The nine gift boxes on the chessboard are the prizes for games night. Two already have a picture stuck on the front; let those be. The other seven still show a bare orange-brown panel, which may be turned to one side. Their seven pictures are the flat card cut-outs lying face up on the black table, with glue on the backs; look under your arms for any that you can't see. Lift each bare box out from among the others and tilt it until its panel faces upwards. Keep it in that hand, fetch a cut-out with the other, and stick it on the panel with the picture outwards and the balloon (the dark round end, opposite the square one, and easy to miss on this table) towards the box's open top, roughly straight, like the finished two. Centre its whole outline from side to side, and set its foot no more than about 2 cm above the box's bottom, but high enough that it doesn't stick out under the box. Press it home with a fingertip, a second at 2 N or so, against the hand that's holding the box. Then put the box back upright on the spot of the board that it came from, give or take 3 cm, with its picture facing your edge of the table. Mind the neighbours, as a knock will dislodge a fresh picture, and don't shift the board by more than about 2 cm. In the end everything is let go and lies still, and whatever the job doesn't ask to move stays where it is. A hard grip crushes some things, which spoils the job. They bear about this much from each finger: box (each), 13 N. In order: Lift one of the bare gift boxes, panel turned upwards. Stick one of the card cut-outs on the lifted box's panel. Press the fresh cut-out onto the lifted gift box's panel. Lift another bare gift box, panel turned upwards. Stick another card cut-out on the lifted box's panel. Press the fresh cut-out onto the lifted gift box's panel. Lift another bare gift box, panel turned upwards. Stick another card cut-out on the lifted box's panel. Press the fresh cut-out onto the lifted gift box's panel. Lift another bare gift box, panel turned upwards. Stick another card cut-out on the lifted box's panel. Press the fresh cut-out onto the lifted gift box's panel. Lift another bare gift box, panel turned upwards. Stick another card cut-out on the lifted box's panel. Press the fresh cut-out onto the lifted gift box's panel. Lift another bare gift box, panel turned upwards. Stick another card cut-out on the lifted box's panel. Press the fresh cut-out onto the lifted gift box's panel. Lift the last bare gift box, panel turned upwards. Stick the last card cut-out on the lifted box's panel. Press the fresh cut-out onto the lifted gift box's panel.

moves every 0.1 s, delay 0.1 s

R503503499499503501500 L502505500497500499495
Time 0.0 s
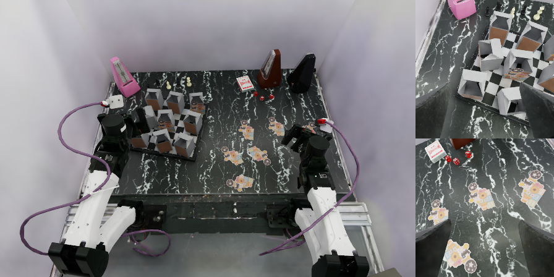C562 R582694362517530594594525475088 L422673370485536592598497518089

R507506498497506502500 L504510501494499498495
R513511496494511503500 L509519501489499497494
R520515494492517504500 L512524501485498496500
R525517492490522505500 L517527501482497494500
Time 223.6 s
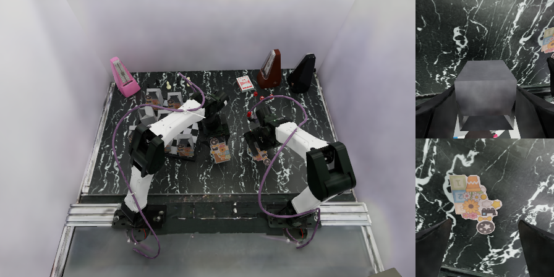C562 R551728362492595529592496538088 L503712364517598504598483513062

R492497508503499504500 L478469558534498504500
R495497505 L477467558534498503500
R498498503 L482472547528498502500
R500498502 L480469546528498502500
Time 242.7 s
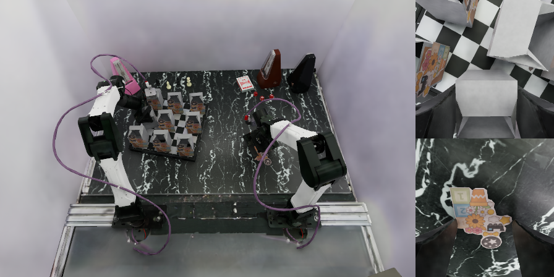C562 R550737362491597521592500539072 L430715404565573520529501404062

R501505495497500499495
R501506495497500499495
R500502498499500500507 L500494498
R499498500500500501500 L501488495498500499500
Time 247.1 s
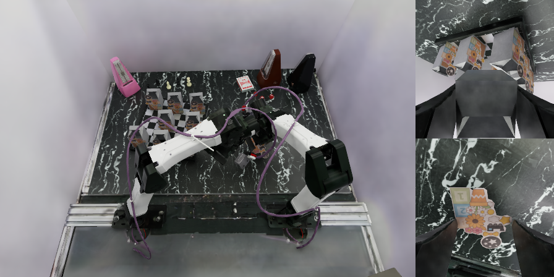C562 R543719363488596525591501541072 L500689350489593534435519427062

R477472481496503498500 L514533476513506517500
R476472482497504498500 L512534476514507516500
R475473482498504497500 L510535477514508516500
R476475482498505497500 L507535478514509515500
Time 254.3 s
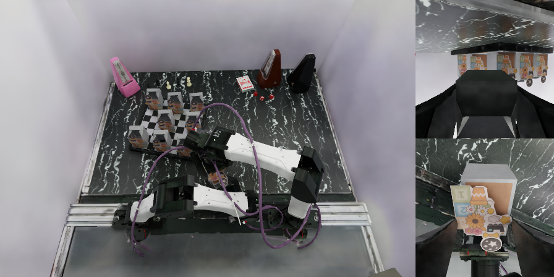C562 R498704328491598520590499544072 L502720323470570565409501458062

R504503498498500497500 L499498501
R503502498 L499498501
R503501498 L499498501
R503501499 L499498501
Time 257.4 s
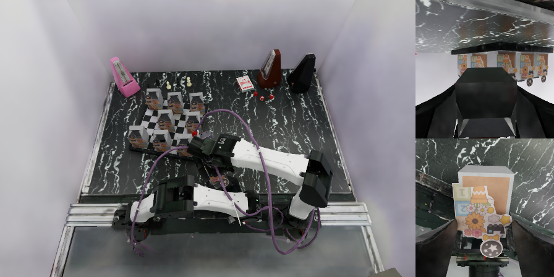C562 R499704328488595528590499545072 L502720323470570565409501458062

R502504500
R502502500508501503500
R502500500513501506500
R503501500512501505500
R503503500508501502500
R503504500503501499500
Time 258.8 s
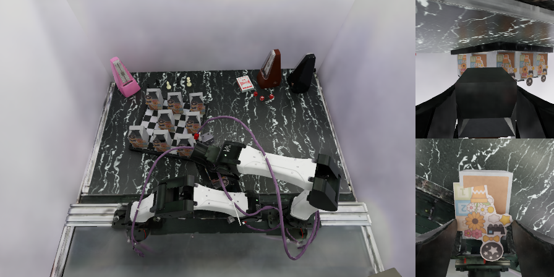C562 R499704327483591537590499544072 L502720323470570565409500458062

R503504500502501499510
R502503500502501499507
R493496506503502504500 L506506495498500495500
R492496505503501504500 L507506494498500496500
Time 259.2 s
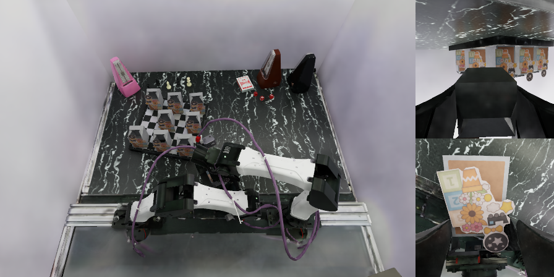C562 R502706326487593536590495544083 L500719325468567567409499458062

R493496505503501504500 L506506494498500496500
R493489505504501506500 L506506495498500496500
R493481505504501509500 L506505495498500496500
R494477506504501510500 L506505495498500496500
R496473506505502512500 L505505496498500497500
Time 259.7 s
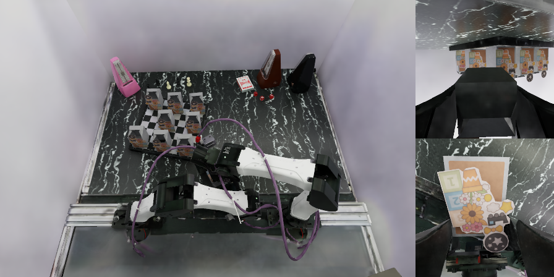C562 R502706326487592537590495544082 L501719325468567567409499458062

R505475512505505511500 L503504496498500498500
R513479516504507510500 L502503496
R512485515503507507500 L501502497
R513491517502508505500
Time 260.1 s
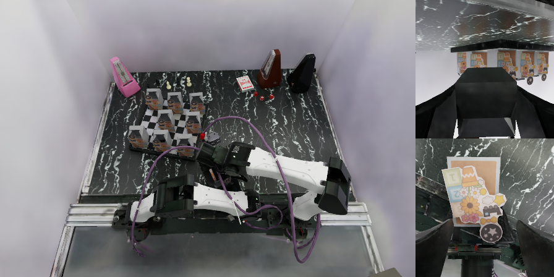C562 R504701327483590539591499542082 L502720324470569566409501458062

R510496515502507504500
R511498513501506503500
R507500511501505502500
R501499509501503503500
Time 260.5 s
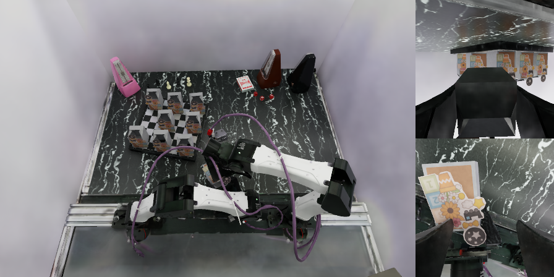C562 R509702330487591540593498537082 L502720323470569566409501458062

R498499506501502502500
R496501506
R495503505501501501500
R495504505
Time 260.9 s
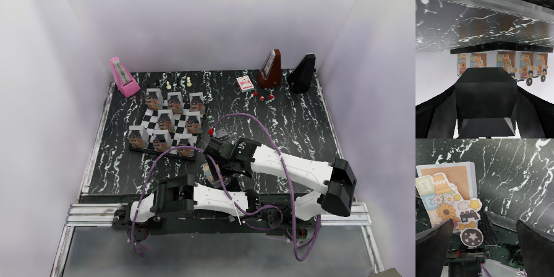C562 R510703330487591539593497536082 L502720323470569566409501458062

R495506505500501500500
R496507506
R496507506 L499498502
R496505506 L499497502
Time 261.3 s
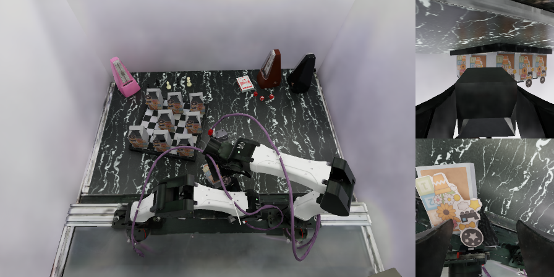C562 R510704330488591539593497536082 L502721323470570565410501457062

R496505505 L499497502
R496505505 L499497502
R496505505 L499497502
R496504505 L499497502
R497504505 L499497502
R497504504 L499497502
R497504504 L499497502
R498503504 L500497501
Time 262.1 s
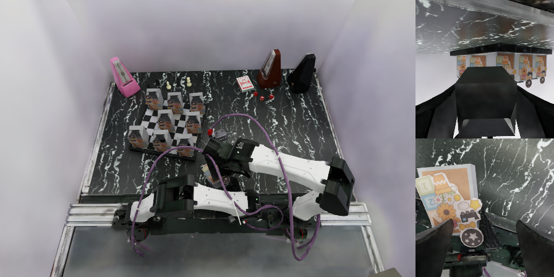C562 R509704330488591539593497536082 L502721323470570565410501457062

R498503503 L499497501
R498503503 L500497501
R499503503 L499498502
R499503503 L500498502
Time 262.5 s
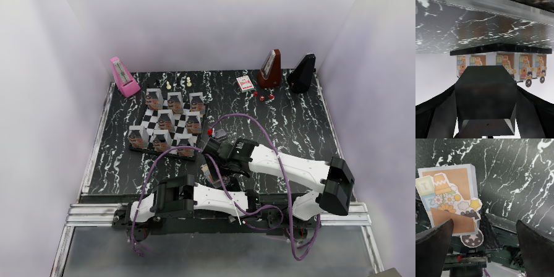C562 R509704331487591540593497536082 L502721323470570565410501457062

R499503502 L500498502
R499502502 L500498501
R500503502 L500498501
R500503502 L501498501
R500496502501501501500 L501498502
R499489502502501504500 L501498502
R499479502503501507500 L501499501
R499472502504501509500
R498468501505500511500
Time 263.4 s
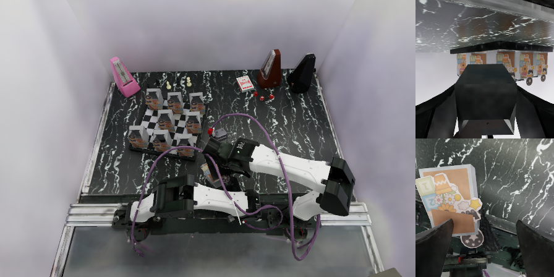C562 R509703331486590541594498535082 L502720324470568566409500458062

R497471500504500510500 L501503498498498498500
R497471500504500510500 L501507495496497497500
R496471500503500510500 L501509494495497496500
R496471500504500510500 L500510493495497497500
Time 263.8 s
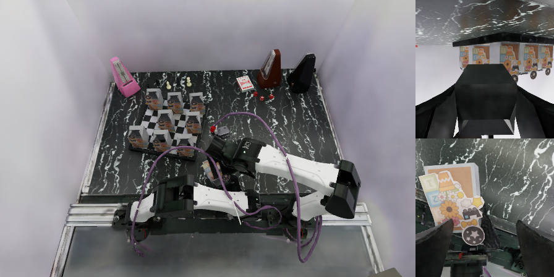C562 R509700331483589543594501535082 L502717325470565570408500460062

R495470500504500510500 L500510494495497497500
R495469501504500510500 L500509495495497497500
R495468501504500510500 L500507496497498498500
R494467501504499511500 L500504498
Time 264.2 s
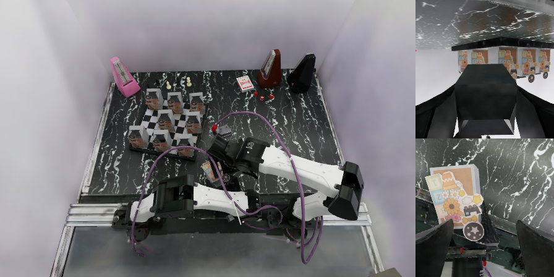C562 R509698331481587544594503535082 L502719324470568567409500459062

R495468501504500510500 L500502499
R495471501503499509500
R495474501503500508500
R495476501503500508500
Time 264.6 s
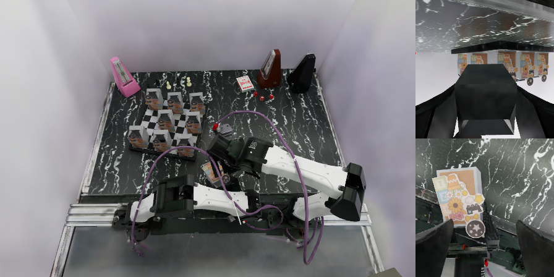C562 R509696331478586546594505535082 L502720323470569566409501458062

R496476501503500507500
R496477501502500507500
R496479500502499507500
R498486499501500505500
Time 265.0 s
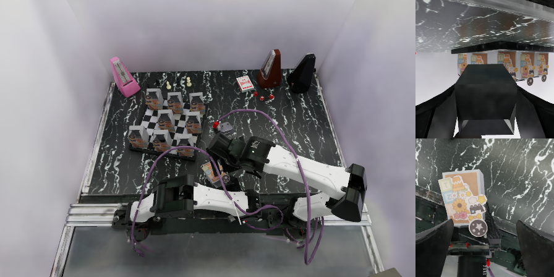C562 R508692332475585547593508535082 L502720323470569566409501458062

R500496499
hold
R499503499
R499503499
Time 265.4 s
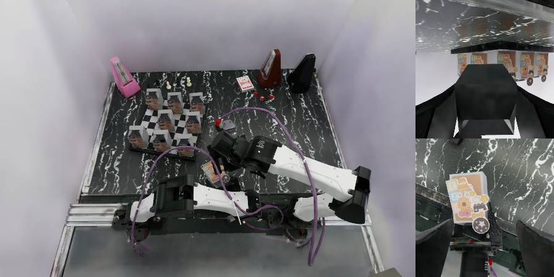C562 R508689332472583549593511535082 L502720323470569566409501458062

R499503499
R499503500
R499502500
R499502501
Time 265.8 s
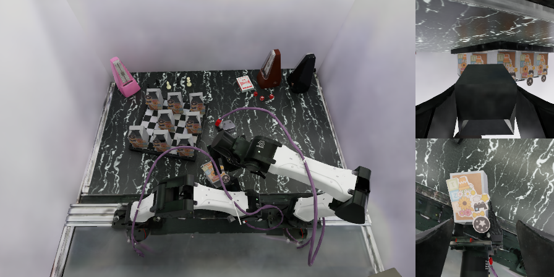C562 R508689332472583548593511535082 L502720323470569566409501458062

R500502501
hold
hold
R511499506501501500507
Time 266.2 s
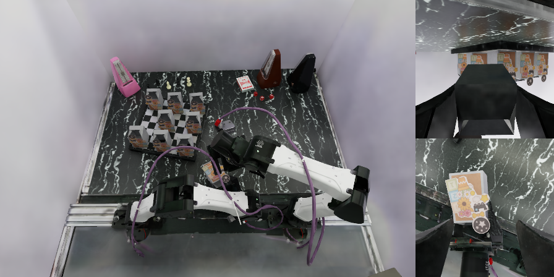C562 R508689332473584547593511535082 L502720323470569566409501458062

R522499512502503500507
R534499519503504500505 L497500499499498499500
R542499519504503500500 L496499498498496498500
R541500517504502500500 L496498497497495497500
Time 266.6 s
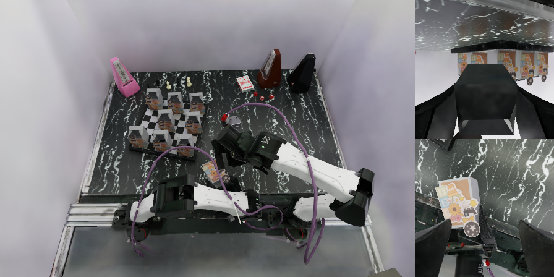C562 R514689336475583550595511529088 L502720323470569566409501458062

R539501517504501499500 L495496495495492495500
R537502518505500499500 L493494493493489493500
R536503518505500499500 L493492492492488492500
R536503518506500499500 L494488492491485489500
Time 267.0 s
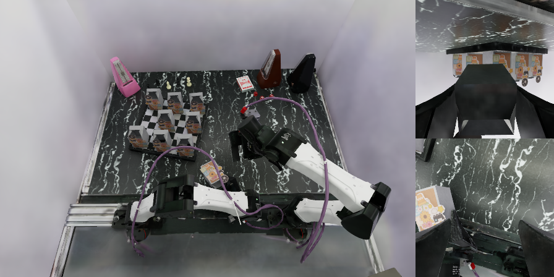C562 R528688342479582554597511521088 L500720322468570564412502453062

R536501519507501499500 L495485493491484487500
R535501519507501499500 L496484494491483485500
R536501520508501499500 L497482495492482485500
R536501520508500499500 L498482496492482484500
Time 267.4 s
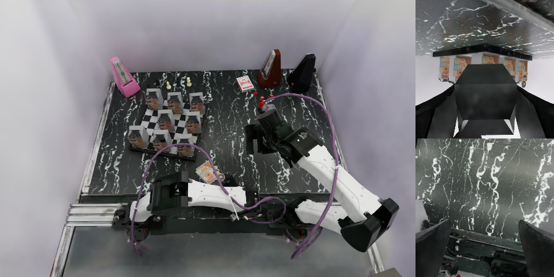C562 R541687348484580558599509514088 L498717321467576556418506443062

R536501520509500498500 L499482496492482484500
R537501519508500497500 L498481498492483484500
R537502517508501496500 L499479500492483484500
R537503516508501496500 L500478501492483484500
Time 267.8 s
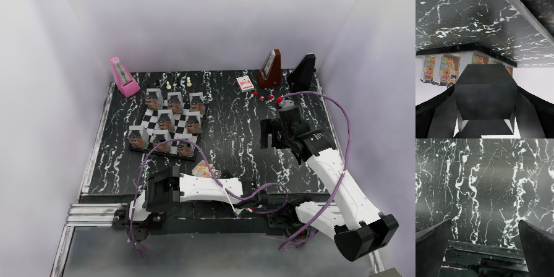C562 R553687353489577563599508507088 L497714322467581549427512432062

R538504514507502495500 L500474505492481482500
R539504514507502494500 L500471509491480481500
R526503511506500495500 L501476506492484484500
R520503509505498496500 L500473509493484482500
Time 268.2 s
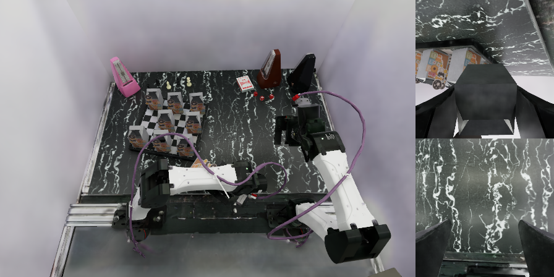C562 R569688356499575567600503497088 L496707325472588539443517419062

R516503508504497497500 L499472511493483481500
R511502507504497497500 L499468517493481478500
R507503506504497498500 L499463523493479476500
R499503505503496498500 L498462525494479475500
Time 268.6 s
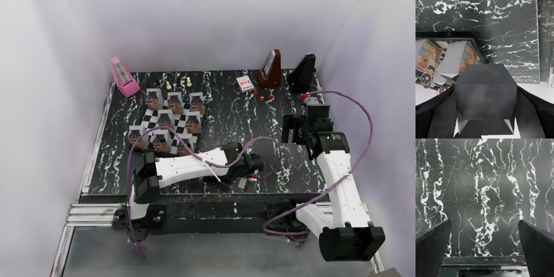C562 R575688358503574568600501495088 L494700331478592531460521411062

R498504504503496498500 L498463524495481474500
R497503503503496499500 L497465525496481474500
R497503503503497499500 L496465527497482474500
R498502503502497499500 L502473519498487479500
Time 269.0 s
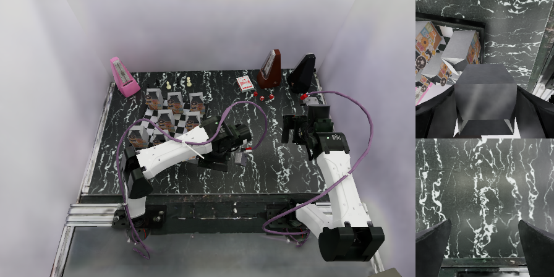C562 R575688358502573568600501496088 L490690341490596526484524404062

R498499503502498499500 L502474520500488479500
R499498502 L501474522501487478500
L504477519501490480500
L499473527503487478500
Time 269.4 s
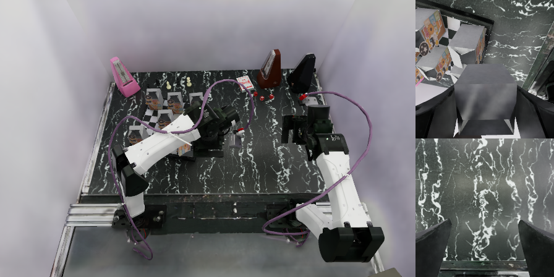C562 R575688359502572570600500498088 L486684347497597524501524403062

L499471531505487476500
L503475526504490477500
L499474532506488477500
L498473534508488476500
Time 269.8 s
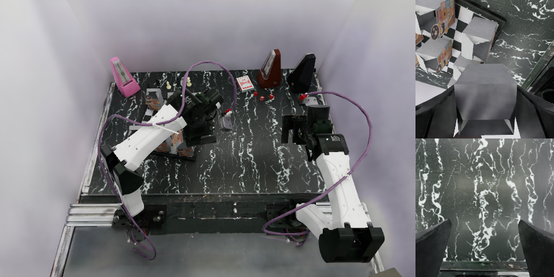C562 R575688359502572570600500498088 L480680355504597526517525405062

L501475531508489477500
L496475535509488477500
L494476536510488478500
L495480534509489480500
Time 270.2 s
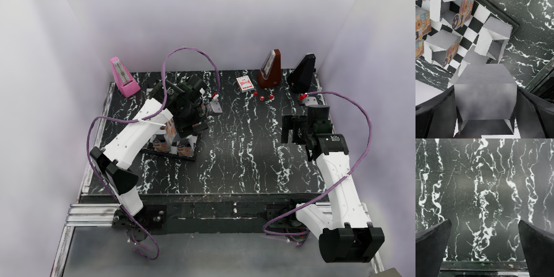C562 R575688359502572570600500498088 L473676363511594531534526410062

L491482537510488480500
L489485537510488481500
L490486536510489481500
L487484539512488482500
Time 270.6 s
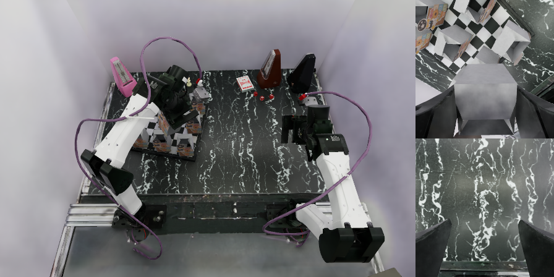C562 R575688359501572570600500498088 L465674371515591538550526417062

L487483540514488482500
L489483538514489482500
L485483540515488483500
L484482543516487483500
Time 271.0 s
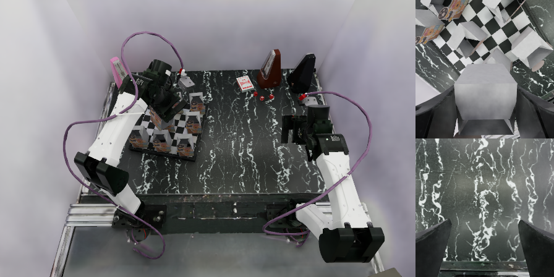C562 R575688359501572570600500498088 L456673379516588545564525428062

L486482541516488484500
L483483543516487484500
L481483543517487485500
L483482540517489486500
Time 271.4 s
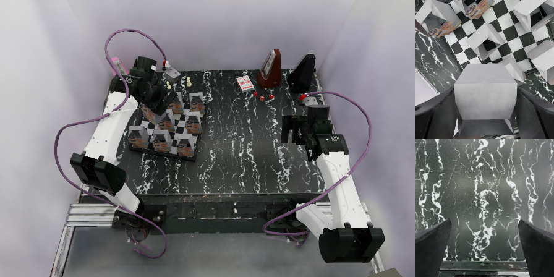C562 R575688359501572570600500498088 L447674387514584553577524441062

L480483540519487486500
L479483541520486485500
L483482537519489487500
L480483539520487487500
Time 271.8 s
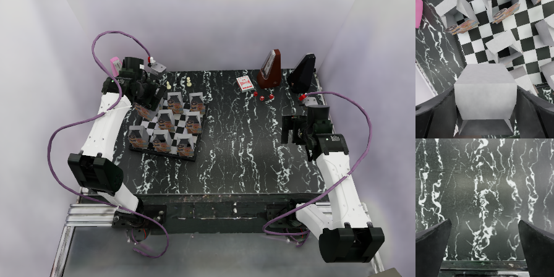C562 R575688358501572569600500498088 L437676394509580560587522456062

L478485540521485487500
L484485534519488488500
L482488532519486488500
L484488530519486489500
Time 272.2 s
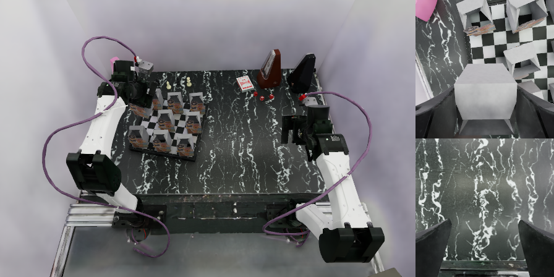C562 R575688358501572569600500498088 L429680399505575565594518472062

L485490528518487490500
L487490525516488490500
L490488523516490491500
L493488520515492492500
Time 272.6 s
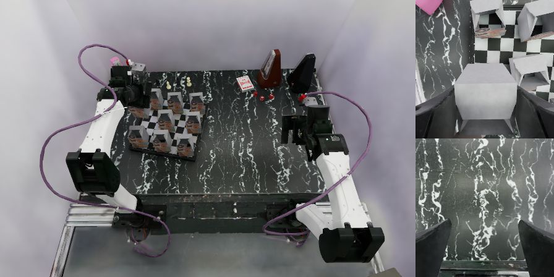C562 R575688358501572569600500498088 L424685402501573568598512486062

L494486519514493493500
L496483519514495494500
L496482519514496494500
L497484517513496495500
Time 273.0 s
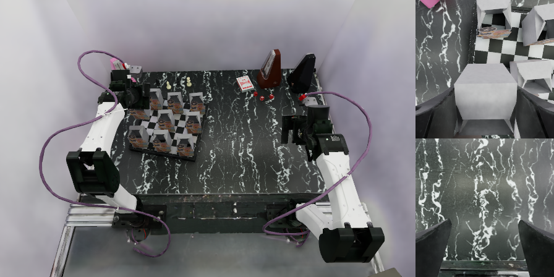C562 R575688358501572569600500498088 L423689402499572569599508494062

L497485516512496495500
L497484516512496495500
L498481517513498496500
L498479517513499497500
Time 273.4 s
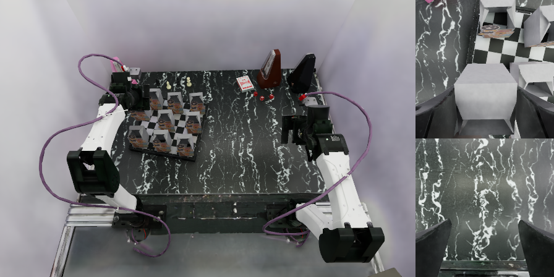C562 R575688358501572569600500498088 L422691402497573569600505498062

L498477517513500497500
L499475517513500498500
L499476516512501498500
L499476516512501498500
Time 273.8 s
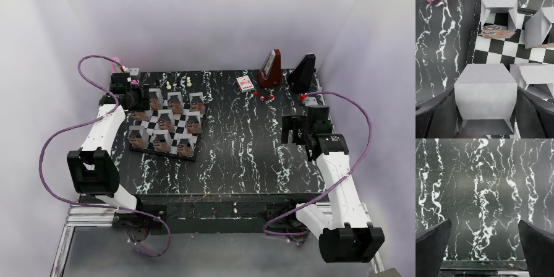C562 R575688358501572569600500498088 L422691402497572569600505499062

L499478515511501498500
L501481513510501498500
L503486511507502499500
L504492508505502499500
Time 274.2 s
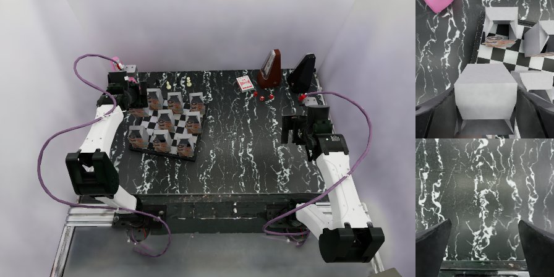C562 R575688358501572569600500498088 L420687404497567574600504501062

L503496504
L502499502
hold
hold
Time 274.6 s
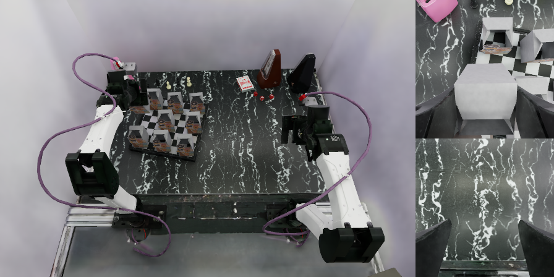C562 R575688358501572569600500498088 L421685406498564577600503500062

L500502499
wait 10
L500512500496500500500
L500523501493499500500
L500537503490499500500
L499551505486500500500
L499549504487500500500
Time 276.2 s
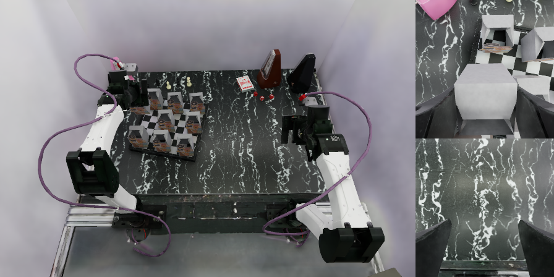C562 R575688358501572569600500498088 L421689407499566575600503499062

L499549502487500500500
L500542501489500500500
L500538500490500500500
L500538499490499500500
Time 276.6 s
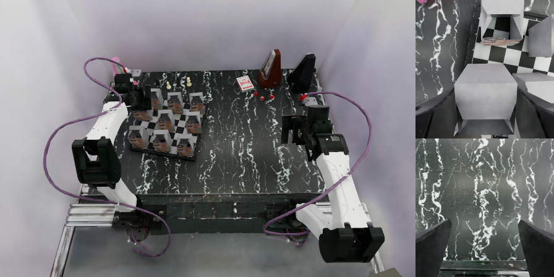C562 R575688358501572569600500498088 L421700408499573568600503499062

L500534499491500500500
L500530498492500500500
L500527498493500500500
L500521498494500500500
